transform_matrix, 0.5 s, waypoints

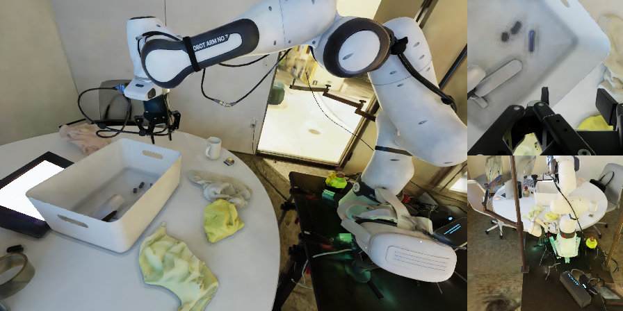R 748 -3 261, -2 -9 -100, -77 -64 7, 55. Camera 454 548 594, 5 -85 -53, -98 -15 14
matrix: 0.642 -0.767 -0.022 0.748 -0.765 -0.638 -0.090 -0.003 0.055 0.075 -0.996 0.261; gripper: 0.055

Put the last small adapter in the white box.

done
